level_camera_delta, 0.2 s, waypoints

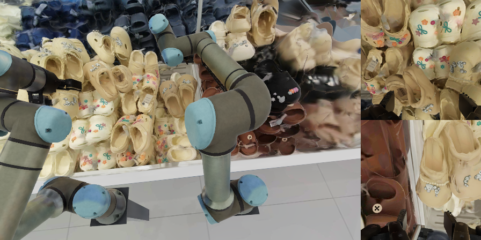R 2 718 767, 29 91 29, -96 29 3, 54. L -425 547 449, -4 87 48, -100 -1 -5, 88. Camera 1891, -1 87 50, 100 1 0

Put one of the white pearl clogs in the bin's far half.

R520454532498501503500
